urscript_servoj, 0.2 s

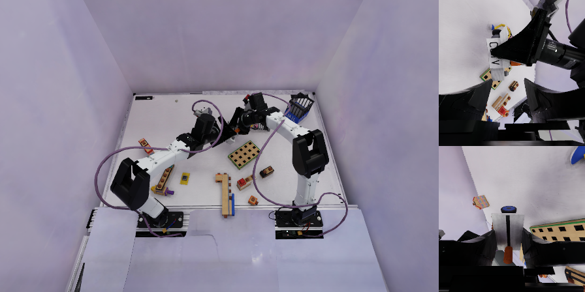R joints 23 113 89 -26 -30 45, 402 -17 136, 30 67 -67, -5 -69 -72, 49. L joints -38 88 62 -6 2 -57, 334 0 180, 65 -55 -53, 0 -69 72, 74. Camera -178 27 953, 51 1 -86, 0 -100 -2
servoj([0.4065, 1.9662, 1.5452, -0.4567, -0.5264, 0.7877]) # right
rq_move(102) # right
servoj([-0.6616, 1.5381, 1.0809, -0.1043, 0.0385, -0.9919]) # left
rq_move(26) # left

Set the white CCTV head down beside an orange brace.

servoj([0.4065, 1.9679, 1.5478, -0.4312, -0.5332, 0.7947]) # right
rq_move(231) # right
servoj([-0.6596, 1.4422, 1.0092, -0.1837, 0.0352, -0.9953]) # left
